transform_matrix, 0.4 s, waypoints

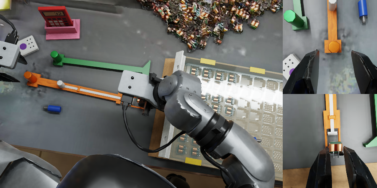R 232 84 47, -11 40 -91, 97 24 -1, 18. L 152 365 69, 11 -47 -87, -97 -24 1, 41. Camera 100 17 724, 20 11 -97, 47 -88 0
right matrix: -0.212 0.971 -0.108 0.232 0.885 0.238 0.401 0.084 0.415 -0.010 -0.910 0.047; gripper: 0.018
left matrix: 0.218 -0.970 0.105 0.152 -0.847 -0.242 -0.474 0.365 0.485 0.014 -0.874 0.069; gripper: 0.041

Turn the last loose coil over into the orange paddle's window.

right matrix: -0.213 0.972 -0.102 0.230 0.884 0.236 0.404 0.089 0.417 -0.004 -0.909 0.046; gripper: 0.005
left matrix: 0.234 -0.966 0.105 0.152 -0.847 -0.256 -0.465 0.366 0.476 0.020 -0.879 0.062; gripper: 0.032
